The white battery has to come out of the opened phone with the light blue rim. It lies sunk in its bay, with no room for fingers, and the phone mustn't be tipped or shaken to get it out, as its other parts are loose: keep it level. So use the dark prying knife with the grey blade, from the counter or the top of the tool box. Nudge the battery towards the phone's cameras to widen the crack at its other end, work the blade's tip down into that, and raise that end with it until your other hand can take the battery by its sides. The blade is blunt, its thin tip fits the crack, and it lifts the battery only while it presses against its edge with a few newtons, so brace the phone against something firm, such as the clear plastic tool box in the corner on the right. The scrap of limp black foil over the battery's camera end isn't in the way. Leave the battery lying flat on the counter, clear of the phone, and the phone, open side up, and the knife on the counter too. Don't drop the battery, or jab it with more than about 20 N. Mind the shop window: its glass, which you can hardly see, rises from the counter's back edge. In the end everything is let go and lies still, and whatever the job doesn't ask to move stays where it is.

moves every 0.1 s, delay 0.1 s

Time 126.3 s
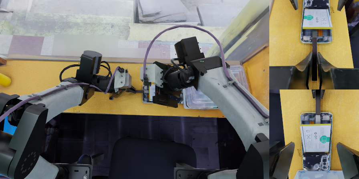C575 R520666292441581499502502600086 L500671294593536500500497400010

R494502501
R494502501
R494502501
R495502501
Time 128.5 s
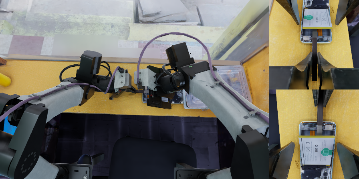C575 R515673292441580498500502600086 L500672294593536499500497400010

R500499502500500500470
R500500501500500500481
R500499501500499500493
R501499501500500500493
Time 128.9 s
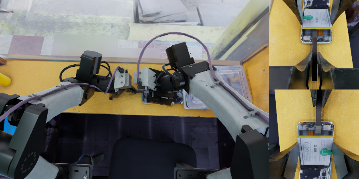C575 R515673292441580499500501600064 L500672293593536499500497400010

R500499501500500500492
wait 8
R500493501 L487499501
R499487501 L474498502
R498482501 L461497502501496500491
R497479499500499499490 L455494502501493499491
R498482497 L468492499502495499491
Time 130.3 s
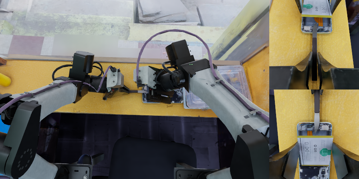C575 R514670294440580499500500600064 L490672295593536504505496400010

R496484495499500496490 L469494495502493499491
R494484493499500493490 L466496493501490499491
R494484494499500492490 L465497494501488500491
R490485495499501489490 L461495500502486500491
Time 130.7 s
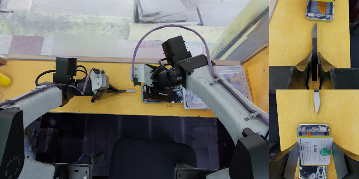C575 R511667294444583499497500600064 L479671292593535514516495401010

R489488495499502486490 L461494501503485499491
R489492495498503486490 L463495501503485499491
R483497495497503486490 L461496502503485499491
R480501495497504487490 L460495503504484500491
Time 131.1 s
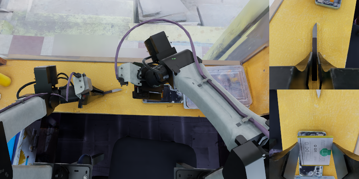C575 R505663294453588499496498600064 L467671291589535528532495405010

R484501496497504489490 L468495504503487500491
R478501496498504492490 L474497502503490500491
R474502497498504494490 L479499503504493500491
R474502499499504496490 L481501502503494500491
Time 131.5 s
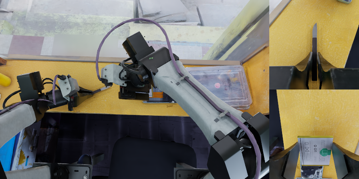C575 R496664294460592499496500600064 L457671291585534540544495410010

R469506498499503497490 L485505502503496500491
R471508499499504497490 L490506502503498501491
R477506501500504498490 L494508501
R483510501500503499490 L494511500
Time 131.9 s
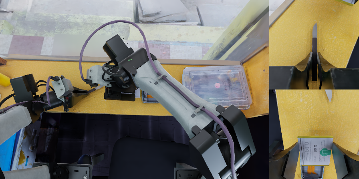C575 R485668293462593497496501600064 L454672292583534544548496412010

R487510502501503499490 L494513500
R488510505501503500490 L494512501
R489510506502502501490 L495509501
R491508506503502501490 L496506501
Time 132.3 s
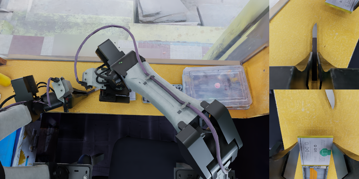C575 R483672292464593495498504600064 L453674291583535543548495412010

R493506506503502501490 L497503501
R494507504503502501490 L497503501
R496509503 L498503501
R497511502 L498503501
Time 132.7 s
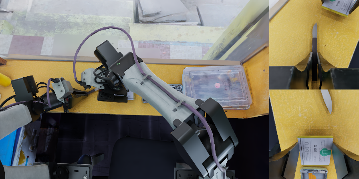C575 R481674293463593497498502600064 L452674292583534544548497412010

R500512500 L498503501
R501512499 L499503500
R502509498 L499503500
R501506499 L499503499
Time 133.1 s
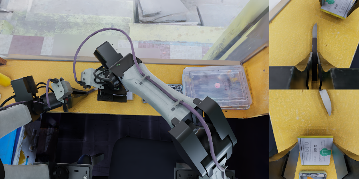C575 R480675294462593498498502600064 L452675292584533544547498412010

R502505498 L499503499
R502505498 L499502499
R502505498 L499502499
R501504498 L499502499
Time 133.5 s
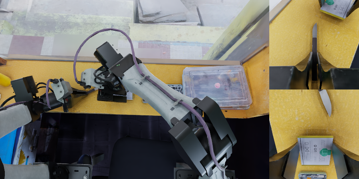C575 R481676294463593498499502600064 L452675292584533544547498412010

L499502499
L499502499
L499502499
L499502499
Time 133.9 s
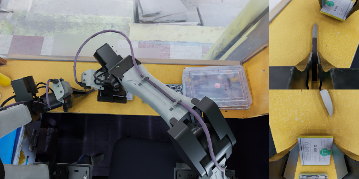C575 R481677294463593499500501600064 L452675292584533544547498412010

L499502499
L499502499
L499502500
R501501499 L499503500
R501503499 L499504500
R501504499 L499504500
R501505499 L499505500
R501505499500499500524 L499506499499500500531
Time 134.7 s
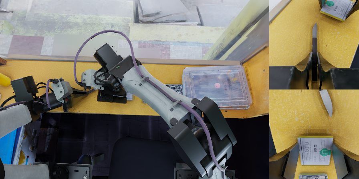C575 R481677294463593499500501600064 L452675292584533544547498412010

R501505499500499500524 L499506499499500500531
R501504499499499499519 L499506499499500501526
R503504499 L498505500
R503504499 L498505500498499502500
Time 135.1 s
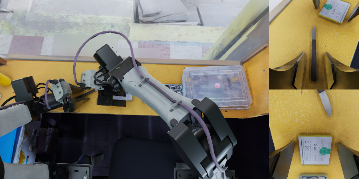C575 R480677294462592500499500600086 L453675292585531544546498411039

R503504499 L498506501498498502500
R503504499 L498505501
R503504499 L498505500
R502504499 L499505499497499501500
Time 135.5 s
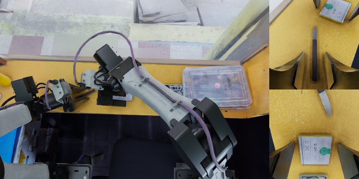C575 R480677294462592500499500600086 L452675292584531544546500411039

R505488499 L499493498497499501500
R509473499 L498481498497499501500
R519456498 L496467498
R526441500 L494454497
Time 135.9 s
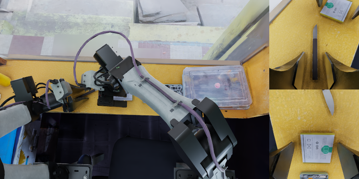C575 R482676292465594496498503600086 L451674291582536544549497413039

R537428502502501503500 L494440498502501498500
R528432503504501505500 L499448498504503496500
R530426501505500506500 L501446494503504495500
R517443499504499506500 L505460493502504494500
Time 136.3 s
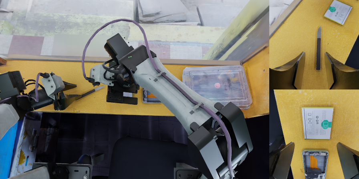C575 R492664294467594497500503600086 L447664291580539545550497414039

R510457497503498505500 L505465496504504494500
R503467497503499505500 L507471498506503495500
R499471498503499505500 L507473500507503495500
R497471499504499506500 L507473503508503495500
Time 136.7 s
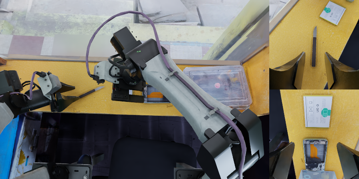C575 R496660293468595495499505600086 L447662290581540544550494414039

R496470501504499506500 L507473504508503495500
R496472501505500506500 L506475505508503495500
R497478502504500505500 L506480504507503495500
R499489500502500503500 L506488501504502495500
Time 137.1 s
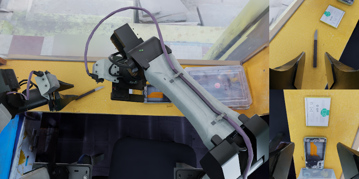C575 R495653293463593499498501600086 L447657291581537545549498413039

L505494500502501496500
R501505501 L503497500
R501505501
R501505501
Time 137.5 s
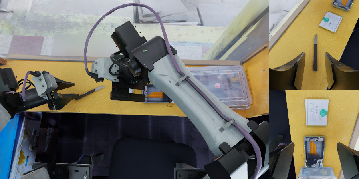C575 R495652293462593499498500600086 L448655291583533545548499412039

R500505500
R500505500
R500504500 L500502500
R500504500 L500502499
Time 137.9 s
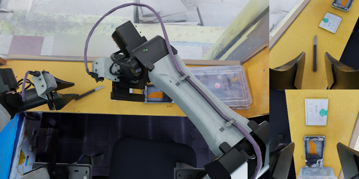C575 R495652293462593499498500600086 L449655291583533545548498412039

R500504500 L500502499
R500504500 L500502499
R500504500 L500502499
R500504500 L500502500
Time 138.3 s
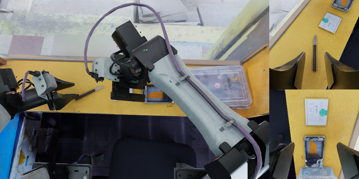C575 R495652293462593499498500600086 L449655290583533545548498412039

R500504500
R500504500
R500504500
R500503500
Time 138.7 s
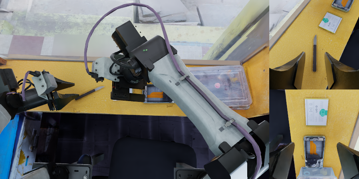C575 R495652293462593499498501600086 L449655290583533545548498412039

R500502500
hold
hold
hold
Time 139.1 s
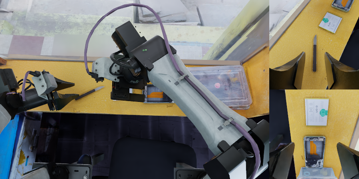C575 R495652293463593499498501600086 L449655290583533545548498412039

hold
hold
hold
hold
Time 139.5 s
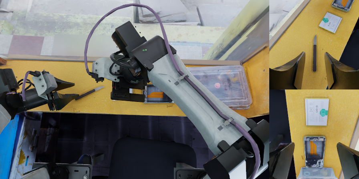C575 R495652293463593499498501600086 L449655290583533545548498412039

hold
hold
hold
hold
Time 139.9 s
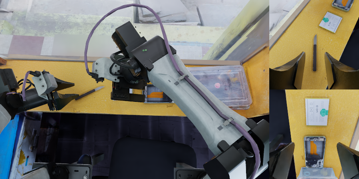C575 R495653293463593498498501600086 L448655290583533545548498412039

hold
hold
hold
hold
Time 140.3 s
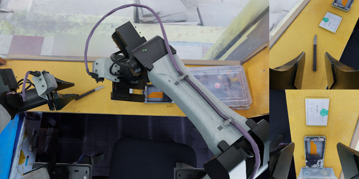C575 R495653293463593498498501600086 L448655290583533545548498412039

done
